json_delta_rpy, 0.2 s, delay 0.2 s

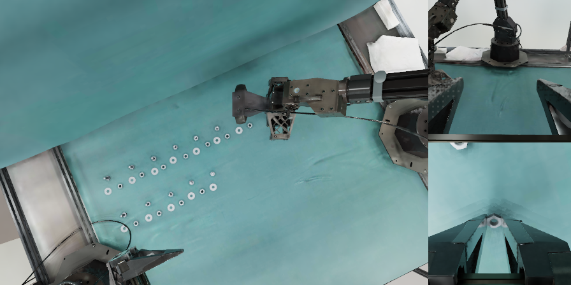R 205 -139 21, -1 -3 -100, 91 -42 0, 11. L 8 183 307, 3 -100 3, -100 -3 1, 62. Camera 136 75 760, 10 -5 -99, -42 -91 0

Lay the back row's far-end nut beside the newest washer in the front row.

{"right": {"position": {"x": -20.6, "y": 36.2, "z": 6.5}, "rotation": {"roll": 0.2, "pitch": -0.1, "yaw": 1.1}, "grip": 0.00}}
